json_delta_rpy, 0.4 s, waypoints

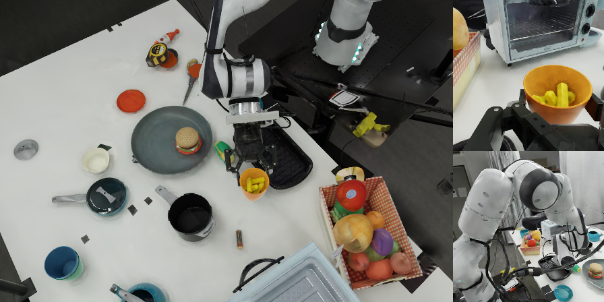R 593 149 99, 60 74 -31, 77 -64 -1, 74. Camera 957 402 1023, -36 -35 -86, -70 71 0

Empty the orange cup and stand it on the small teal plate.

{"arm": {"position": {"x": 4.9, "y": -27.5, "z": 23.6}, "rotation": {"roll": -4.6, "pitch": 3.6, "yaw": 1.5}, "grip": 0.39}}
